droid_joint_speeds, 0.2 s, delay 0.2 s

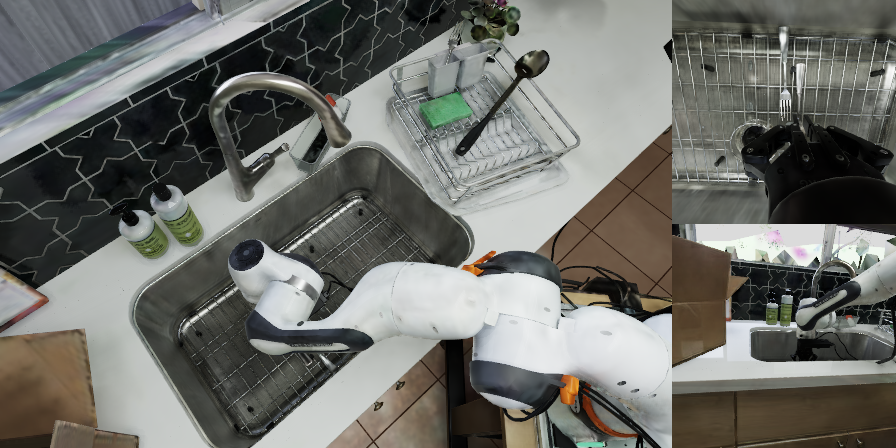R joints -8 53 -6 -75 11 121 26, 693 -136 91, -12 11 -99, 70 71 0, 16. Camera 549 121 1151, 3 -46 -89, -100 -8 1

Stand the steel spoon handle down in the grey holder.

[0.01, 0.01, -0.01, 0.01, 0.00, -0.01, 0.00, 0.82]
